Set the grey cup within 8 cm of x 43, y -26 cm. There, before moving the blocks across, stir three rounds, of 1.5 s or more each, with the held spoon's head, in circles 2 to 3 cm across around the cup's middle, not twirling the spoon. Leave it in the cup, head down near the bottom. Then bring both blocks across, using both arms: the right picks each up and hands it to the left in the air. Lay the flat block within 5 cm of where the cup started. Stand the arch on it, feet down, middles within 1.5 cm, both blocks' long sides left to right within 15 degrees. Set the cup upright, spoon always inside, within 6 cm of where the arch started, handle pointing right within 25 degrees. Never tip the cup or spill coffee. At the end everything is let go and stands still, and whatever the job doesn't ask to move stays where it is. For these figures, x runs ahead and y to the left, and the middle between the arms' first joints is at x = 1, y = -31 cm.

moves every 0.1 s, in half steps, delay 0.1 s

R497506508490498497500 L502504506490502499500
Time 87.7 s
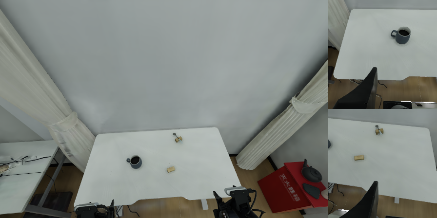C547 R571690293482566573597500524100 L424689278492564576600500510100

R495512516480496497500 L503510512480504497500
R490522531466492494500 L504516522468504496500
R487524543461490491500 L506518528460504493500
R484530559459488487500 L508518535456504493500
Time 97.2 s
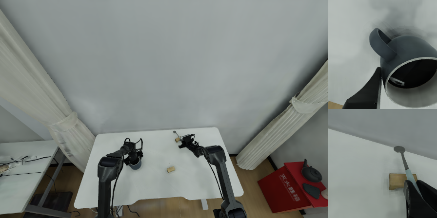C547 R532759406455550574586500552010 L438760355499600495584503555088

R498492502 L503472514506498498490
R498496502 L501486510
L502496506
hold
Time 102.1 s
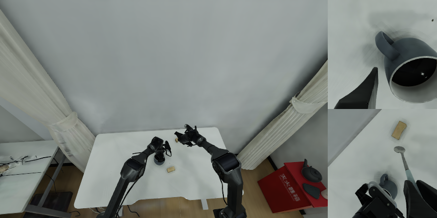C547 R525720379477591536578539451010 L487759367502600502530501405099

R481496485475516512491 L487520483494502506500
R479500484471520512491 L487498481493500508500
R479502482469520512491 L479470480494498506500
R479504482469520512491 L471450478494496506500
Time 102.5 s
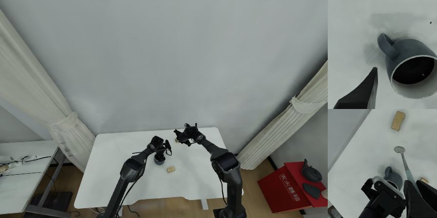C547 R522717377474592528571538440010 L487756367502600503530502405099

R485508487475514508491 L472466476492496505500
R483510487473512508491 L448484470487482507500
R481510489471514508491 L426498463483470507500
R485510491475512506491 L430512465483470507500
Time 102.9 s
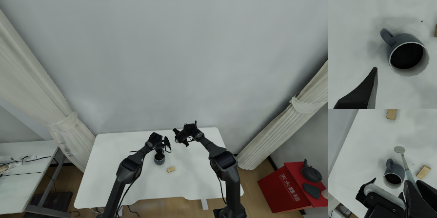C547 R518715375471594519563534430010 L485744366503600504534503406099

R485510489473514508491 L426514467484464505500
R483510489469514510491 L424516465484460503500
R475510486463516509491 L423518460482454503488
R471512484461516509491 L422518462484450501488
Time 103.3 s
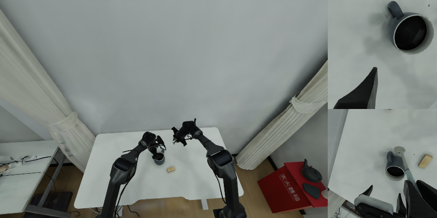C547 R514714374467594510556528422010 L474740363501600500551499414097

R460518473463512507491 L422520464484448501480
R448524464469510508491 L424522465486448501486
R433530457476506504491 L428524467486450499479
R423532454482502503491 L432524467488452499485
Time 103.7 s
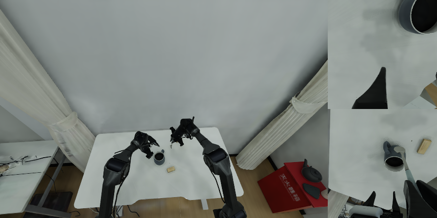C547 R509715372463593498549517415010 L462738360502600495572496431073

R436526463488500501491 L450526472488464499492
R446526468492500501491 L454526473490468499485
R452524477 L458526473490470499486
R453524481 L460528473490472501492
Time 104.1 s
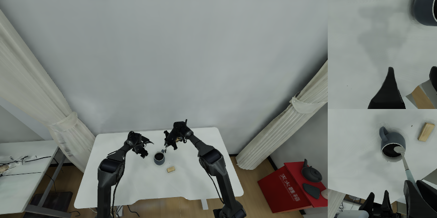C547 R499718365463593493549513414010 L453737358504600494585494447053

R459526483 L464528475490474501500
R463524487 L468528478490480501500
R471520492 L473528478492484499500
R474518494 L477528478492486499500
